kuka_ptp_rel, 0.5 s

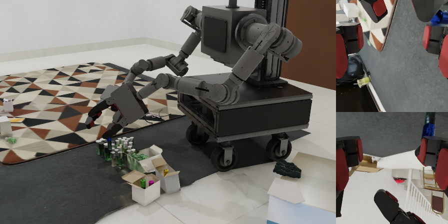R joints 121 -76 54 67 62 -32 -46, 660 -162 193, 61 62 -49, -75 66 -10, 106. L joints -120 -105 151 -63 0 40 67, 665 -113 233, 57 -56 -61, -38 48 -79, 106. Camera 941 1679 947, -32 -88 -34, -94 34 0

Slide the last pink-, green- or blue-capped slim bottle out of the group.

R: PTP_REL {A1 0.71, A2 -0.62, A3 -0.27, A4 -0.89, A5 -0.18, A6 0.10, A7 0.14}
L: PTP_REL {A1 0.17, A2 -0.24, A3 -1.77, A4 -0.12, A5 -0.79, A6 0.27, A7 2.37}
L: GRIP(105.6)
